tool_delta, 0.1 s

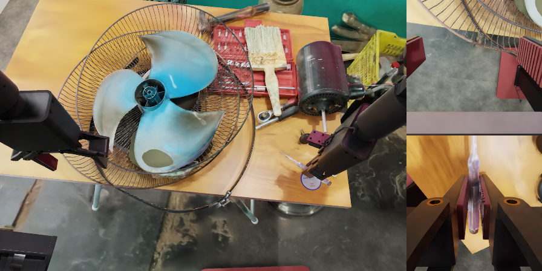R 260 597 185, 0 100 2, 58 -1 81, 10. L -219 512 165, 2 100 0, 100 -2 5, 86. Camera 643, 3 91 41, 100 -3 0

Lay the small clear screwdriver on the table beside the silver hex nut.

R479495501501503534490 L500502501
